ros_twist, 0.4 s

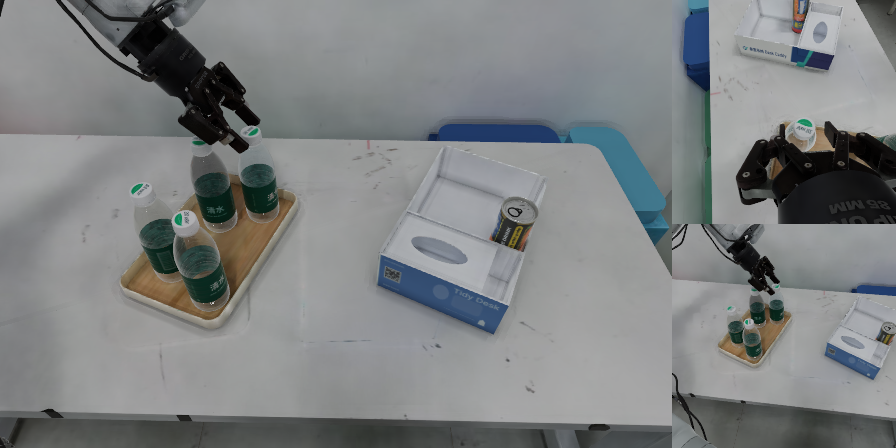R 577 148 188, 15 -62 -77, -97 -25 1, 58. Camera 93 -205 635, 61 26 -75, 39 -92 1

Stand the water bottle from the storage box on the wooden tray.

twist: {linear: {x: -0.009, y: 0.037, z: 0.112}, angular: {x: -0.01, y: 0.00, z: -0.01}}
gripper: {position: 0.085}
